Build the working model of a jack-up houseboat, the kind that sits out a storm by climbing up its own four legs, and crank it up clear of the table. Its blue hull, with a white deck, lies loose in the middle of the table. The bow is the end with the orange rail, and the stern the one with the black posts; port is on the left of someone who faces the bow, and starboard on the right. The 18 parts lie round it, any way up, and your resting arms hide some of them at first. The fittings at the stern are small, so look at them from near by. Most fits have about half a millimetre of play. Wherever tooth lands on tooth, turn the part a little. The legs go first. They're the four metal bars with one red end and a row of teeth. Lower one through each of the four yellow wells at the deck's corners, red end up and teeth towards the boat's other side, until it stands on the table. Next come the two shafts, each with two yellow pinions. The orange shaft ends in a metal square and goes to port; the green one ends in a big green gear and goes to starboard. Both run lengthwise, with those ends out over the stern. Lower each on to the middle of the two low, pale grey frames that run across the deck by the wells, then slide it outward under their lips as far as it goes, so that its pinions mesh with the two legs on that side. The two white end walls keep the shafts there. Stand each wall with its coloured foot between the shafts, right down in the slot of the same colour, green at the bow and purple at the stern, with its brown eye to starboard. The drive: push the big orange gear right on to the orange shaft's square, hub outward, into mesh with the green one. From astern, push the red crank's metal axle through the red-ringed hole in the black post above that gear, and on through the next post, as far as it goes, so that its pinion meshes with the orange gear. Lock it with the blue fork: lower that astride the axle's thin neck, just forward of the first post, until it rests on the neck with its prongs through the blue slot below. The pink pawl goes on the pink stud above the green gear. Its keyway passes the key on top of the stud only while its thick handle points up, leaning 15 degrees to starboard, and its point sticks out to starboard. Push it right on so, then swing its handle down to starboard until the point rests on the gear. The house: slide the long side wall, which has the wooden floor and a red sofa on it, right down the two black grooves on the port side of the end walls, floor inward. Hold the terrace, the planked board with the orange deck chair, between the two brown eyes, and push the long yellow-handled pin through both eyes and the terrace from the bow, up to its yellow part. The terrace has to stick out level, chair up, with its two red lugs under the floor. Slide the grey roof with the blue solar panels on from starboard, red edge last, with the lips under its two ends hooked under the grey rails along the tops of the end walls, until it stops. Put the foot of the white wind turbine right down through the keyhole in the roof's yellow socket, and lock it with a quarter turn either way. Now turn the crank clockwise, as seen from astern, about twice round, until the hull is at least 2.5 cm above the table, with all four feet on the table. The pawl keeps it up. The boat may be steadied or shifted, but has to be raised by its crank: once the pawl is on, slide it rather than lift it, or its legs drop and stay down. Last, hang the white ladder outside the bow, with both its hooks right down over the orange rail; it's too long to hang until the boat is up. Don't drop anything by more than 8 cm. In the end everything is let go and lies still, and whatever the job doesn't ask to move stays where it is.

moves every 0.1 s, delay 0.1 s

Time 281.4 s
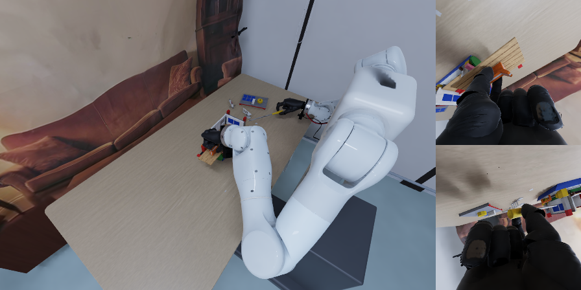C548 R588691490417544466545516412014e685623430 L494658386517597519417504556013e526627282

R490499506503488501490 L537500516500501497490
R493500505502493501490 L524500511
R491500505502493501490 L520503514
R488501504502489501490 L524506519499500499490
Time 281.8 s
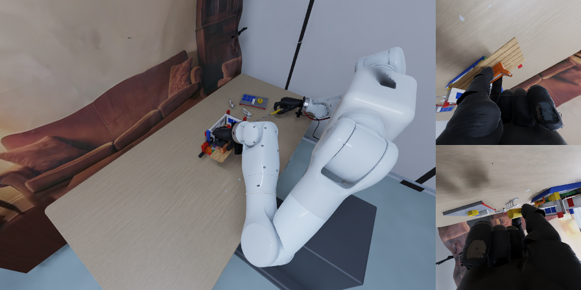C548 R585691491421544457555519418014e682624435 L504658391520596519418506556013e527631287

R486500508503488501490 L532509524499501497490
R490500507502492501490 L519505516
R489500506502492501490 L518506516499501499490
R486501506503489501490 L521508520499500499490
